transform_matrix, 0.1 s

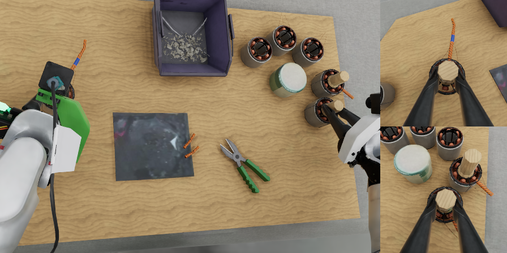R 311 -283 72, 78 11 -61, 14 -99 0, 18. L 336 158 94, 73 -30 -61, -38 -93 0, 18. Camera 161 202 712, 18 -33 -93, -10 -94 32
right matrix: 0.608 0.143 0.781 0.311 0.087 -0.990 0.114 -0.283 0.789 -0.001 -0.614 0.072; gripper: 0.018
left matrix: 0.569 -0.377 0.730 0.336 -0.232 -0.926 -0.298 0.158 0.789 0.000 -0.615 0.094; gripper: 0.018

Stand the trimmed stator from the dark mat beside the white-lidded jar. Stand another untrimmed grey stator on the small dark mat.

right matrix: 0.608 0.144 0.781 0.311 0.088 -0.990 0.115 -0.282 0.789 -0.001 -0.614 0.071; gripper: 0.041
left matrix: 0.537 -0.487 0.689 0.326 -0.299 -0.873 -0.385 0.149 0.789 0.001 -0.615 0.094; gripper: 0.005
